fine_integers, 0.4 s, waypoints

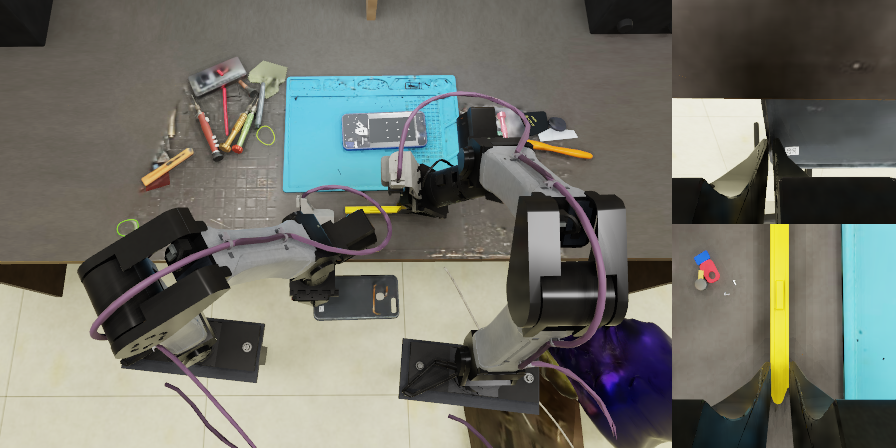R 268 -94 27, -8 74 -67, 99 11 -1, 11. L 97 45 -20, -1 1 -100, 11 -99 -1, 3. Camera -14 -11 875, 27 3 -96, 10 -99 -1
26803,-9371,2701,-16205,-17942,-7145,1062,9743,4514,-2018,-31237,-1677,169,295

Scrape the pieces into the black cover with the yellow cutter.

26380,-9138,2402,-16199,-17896,-7105,56,10015,4532,-2022,-31192,-2540,200,0
